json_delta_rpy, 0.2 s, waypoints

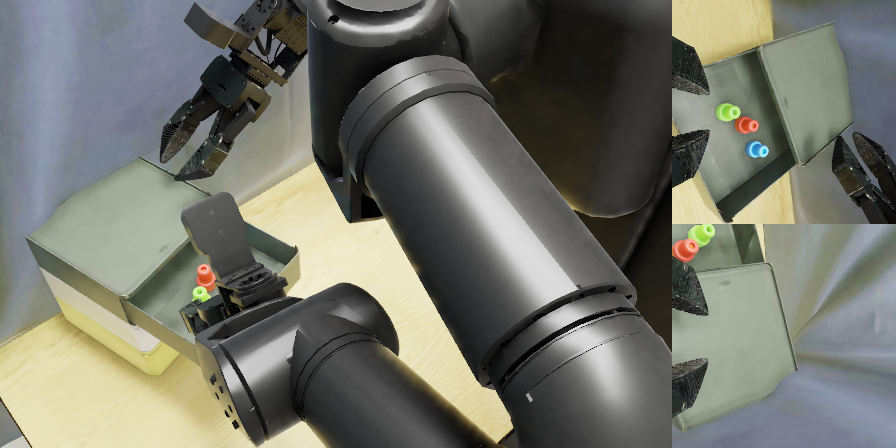R 394 206 270, 8 79 -61, 100 -10 0, 40. L 180 288 270, 70 -13 -71, -18 -98 1, 32. Camera -260 492 972, 47 -43 -77, -67 -74 0

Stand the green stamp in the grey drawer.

{"done": true}
